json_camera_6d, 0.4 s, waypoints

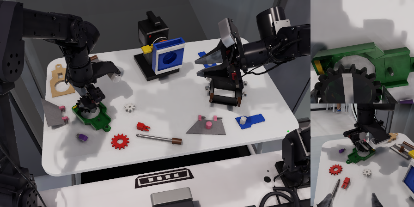R 114 -87 737, -95 20 26, 1 -76 65, 37. L -194 -7 868, -1 66 75, 54 63 -55, 68. Camera 698, 0 -65 -76
{"right": {"position": [0.114, -0.087, 0.737], "rotation": [-0.325, -0.617, -0.716, 0.014, -0.760, 0.649], "gripper": 0.037}, "left": {"position": [-0.194, -0.007, 0.868], "rotation": [0.840, -0.397, 0.369, 0.542, 0.633, -0.553], "gripper": 0.068}}

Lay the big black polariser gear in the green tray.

{"right": {"position": [0.114, -0.087, 0.737], "rotation": [-0.326, -0.616, -0.717, 0.013, -0.761, 0.648], "gripper": 0.036}, "left": {"position": [-0.194, -0.002, 0.869], "rotation": [0.751, -0.497, 0.435, 0.660, 0.568, -0.491], "gripper": 0.056}}
